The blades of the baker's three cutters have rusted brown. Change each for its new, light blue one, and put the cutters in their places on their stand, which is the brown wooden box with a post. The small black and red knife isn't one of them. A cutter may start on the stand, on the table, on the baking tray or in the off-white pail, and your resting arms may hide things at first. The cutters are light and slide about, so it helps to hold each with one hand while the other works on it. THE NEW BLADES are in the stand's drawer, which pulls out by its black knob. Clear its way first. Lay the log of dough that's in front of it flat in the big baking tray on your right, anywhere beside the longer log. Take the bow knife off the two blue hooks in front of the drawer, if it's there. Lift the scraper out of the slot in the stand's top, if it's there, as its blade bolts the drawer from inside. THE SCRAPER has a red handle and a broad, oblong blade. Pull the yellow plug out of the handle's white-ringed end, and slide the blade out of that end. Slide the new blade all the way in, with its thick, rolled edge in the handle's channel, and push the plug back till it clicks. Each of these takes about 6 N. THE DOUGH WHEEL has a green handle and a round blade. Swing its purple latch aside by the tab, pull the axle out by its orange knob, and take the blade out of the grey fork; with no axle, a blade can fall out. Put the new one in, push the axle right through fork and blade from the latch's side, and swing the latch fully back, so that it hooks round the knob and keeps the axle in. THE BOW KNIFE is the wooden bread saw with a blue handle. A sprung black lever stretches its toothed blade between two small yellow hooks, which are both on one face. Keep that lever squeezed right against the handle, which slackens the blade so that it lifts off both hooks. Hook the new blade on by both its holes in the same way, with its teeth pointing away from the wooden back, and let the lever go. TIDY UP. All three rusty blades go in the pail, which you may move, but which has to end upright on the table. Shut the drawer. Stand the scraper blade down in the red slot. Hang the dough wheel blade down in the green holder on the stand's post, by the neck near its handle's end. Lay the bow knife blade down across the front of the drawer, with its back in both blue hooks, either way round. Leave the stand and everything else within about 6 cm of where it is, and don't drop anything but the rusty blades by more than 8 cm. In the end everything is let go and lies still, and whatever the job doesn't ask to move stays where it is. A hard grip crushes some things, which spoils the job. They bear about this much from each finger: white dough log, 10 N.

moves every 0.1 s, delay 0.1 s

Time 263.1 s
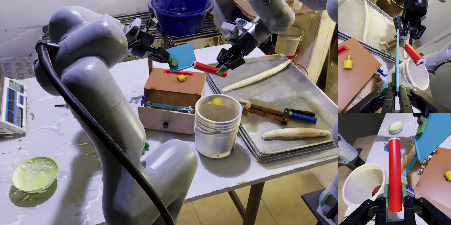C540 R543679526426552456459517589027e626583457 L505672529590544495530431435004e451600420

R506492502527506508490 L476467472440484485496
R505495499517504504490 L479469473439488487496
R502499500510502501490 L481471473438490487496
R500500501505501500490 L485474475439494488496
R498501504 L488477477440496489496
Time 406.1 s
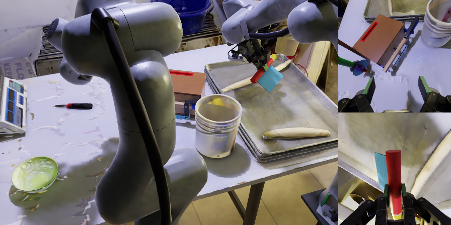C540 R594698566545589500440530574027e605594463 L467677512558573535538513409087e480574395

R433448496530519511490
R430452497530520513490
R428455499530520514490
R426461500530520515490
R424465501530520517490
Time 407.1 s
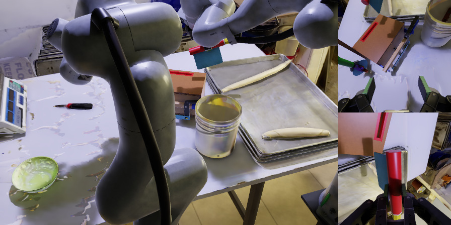C540 R536674565523583550486452586027e598588446 L467677512558573535538513409087e480574395

R434522517524515520490
R450521517519512516490
R462516517515509512490
R477505515510506508490
R487496513507504505490
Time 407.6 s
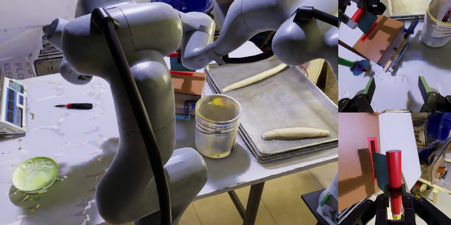C540 R515684566516573566510432572027e586596446 L467677512558573535538513409087e480574395

R493490511505503504490
R496489509504502503490
R497490508504502503490
R497492506503502503490
R497495505502501502490
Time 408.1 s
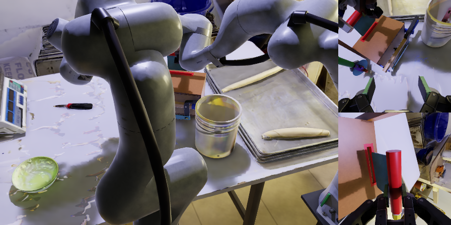C540 R514683568516572568513430571027e584598446 L467677512558573535538513409087e480574395

R498497503
R498500502
R499501501
R500502501
hold
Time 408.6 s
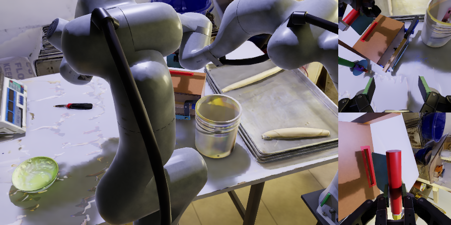C540 R513682569515571569514429569027e584598446 L467677512558573535538513409087e480574395

hold
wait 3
R499504499
R498507498
R498510498500501501490
R497512498
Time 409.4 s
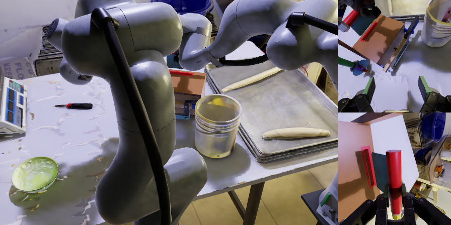C540 R513683569515571569514429569027e583599446 L467677512558573535538513409087e480574395

R498513498
R499512499
R499511499
R500510500
R500510500
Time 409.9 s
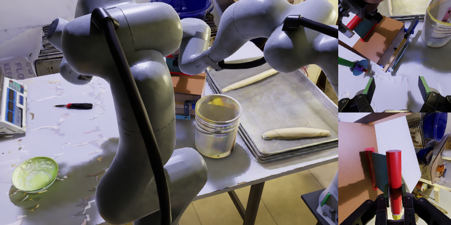C540 R512687569515571569515430569027e582600446 L467677512558573535538513409087e480574395

R500510500
R501512500
R501514500
R501516501
R502516501
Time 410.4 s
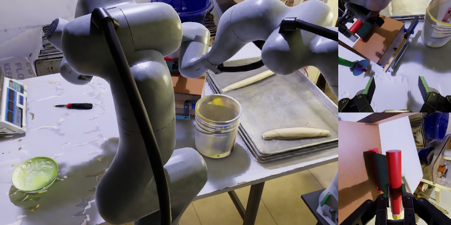C540 R512692568515571569516430569027e581602447 L467677512558573535538513409087e480574395

R502512501
R502506501
R502502501
hold
R501499501
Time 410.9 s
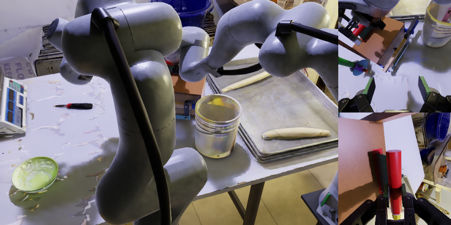C540 R512695569515571569515430569027e580604447 L467677512558573535538513409087e480574395

R501499500
hold
hold
R501508499
R501516499
R501523499
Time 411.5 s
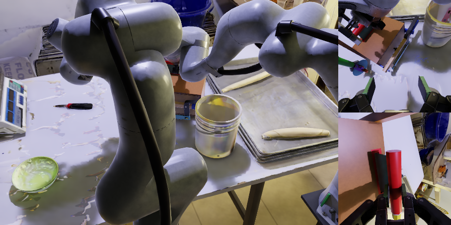C540 R512695569515570569515429569027e579604448 L467677512558573535538513409087e480574395

R501528499
R502526499
R502521500
R501512500
R501506501
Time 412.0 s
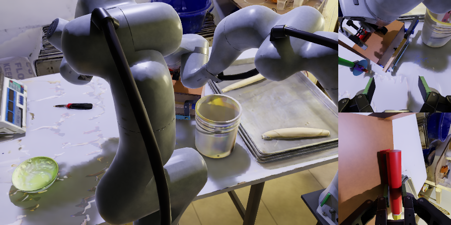C540 R512703568515571569515429569027e578607448 L467677512558573535538513409087e480574395

R501502501
hold
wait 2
R500501500500500500514
R500501500500500500509
R500501499500500500509
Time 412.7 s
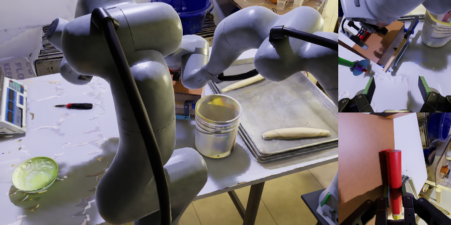C540 R512703569515571569515429569033e577607449 L467677512558573535538513409087e480574395

hold
hold
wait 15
R498494493
R497486486
R499474480499500500540
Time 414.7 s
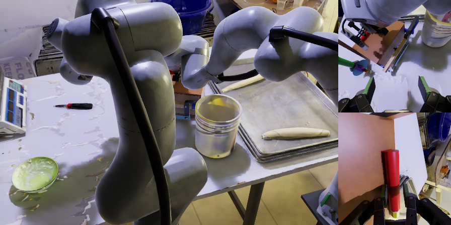C540 R512704568515571569515429569036e578606448 L467677512558573535538513409087e480574395

R503463475499500500540
R514447472499501499540
R523436469499501499537
R526441471498501499524
R526451474498501499511
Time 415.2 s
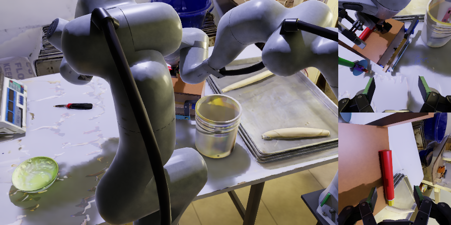C540 R510691563514570570516428568082e581600444 L467677512558573535538513409087e480574395

R522470480498501498500
R518485486498500497500
R513495491498500497500
R511497494499500497500
R509496495499499497500
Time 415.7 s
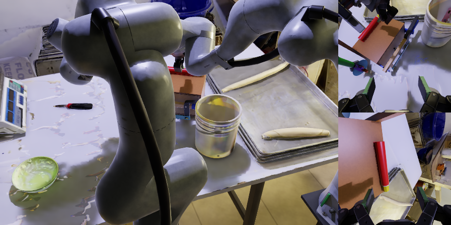C540 R514682558514571569517429569087e588592440 L467677512558573535538513409087e480574395

R508494496
R507493496
R506494496
R504495497
R502498498
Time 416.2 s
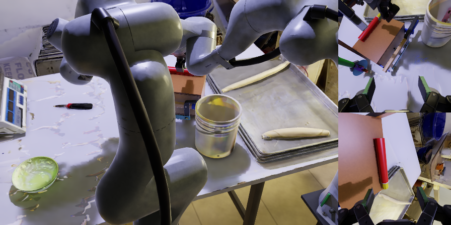C540 R516681558515571569515429569087e588591440 L467677512558573535538513409087e480574395

hold
hold
hold
R498501501
R498501501
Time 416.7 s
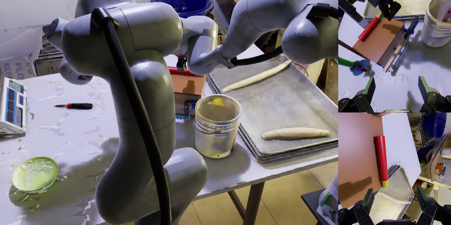C540 R517681557515571569515429569087e589590439 L467677512558573535538513409087e480574395

R498501501
R498501501
R498501501
R498501501
R498501501
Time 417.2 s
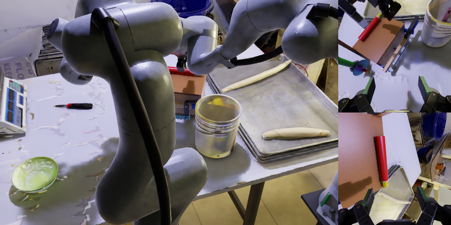C540 R517681557515571569515429569087e589590439 L467677512558573535538513409087e480574395

hold
hold
hold
hold
hold
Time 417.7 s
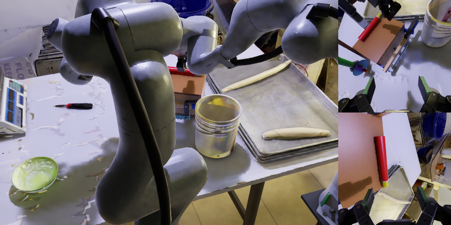C540 R517681557515571569515429569087e589590439 L467677512558573535538513409087e480574395

done
